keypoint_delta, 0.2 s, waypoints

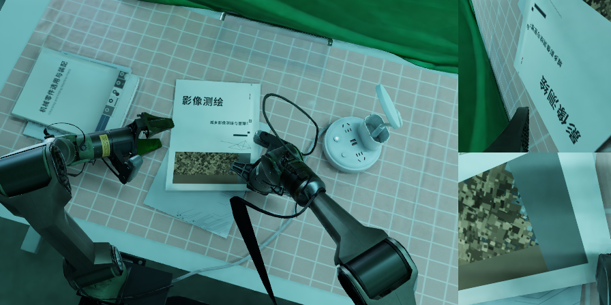R 60 1008 247, -17 98 5, 91 18 -37, 0. L -154 969 357, 83 44 34, -40 90 -17, 89. Camera 1032, 0 95 31, 100 0 0

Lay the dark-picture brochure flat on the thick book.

R498518500503500496503500496 L500503503501497502499505499
